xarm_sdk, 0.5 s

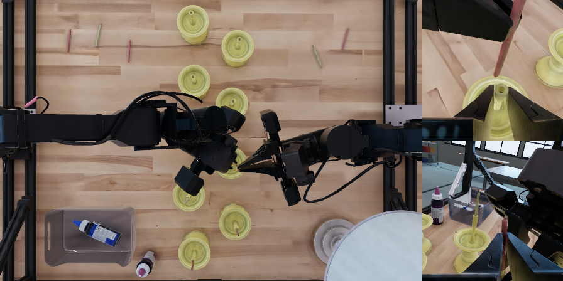R -58 -67 172, -29 95 -11, 94 31 17, 3. L -53 -44 114, -42 -62 -66, -84 55 2, 10. Camera -7 -5 852, 0 0 -100, 0 -100 0
right.set_servo_cartesian([-57.7, -67.4, 171.8, 122.0, -78.3, 165.5])
right.set_gripper_position(31)
left.set_servo_cartesian([-52.5, -43.7, 114.5, 178.6, -48.6, -122.0])
left.set_gripper_position(102)

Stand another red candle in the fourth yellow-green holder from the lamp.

right.set_servo_cartesian([-59.1, -61.7, 169.6, 121.0, -78.3, 166.2])
right.set_gripper_position(0)
left.set_gripper_position(21)
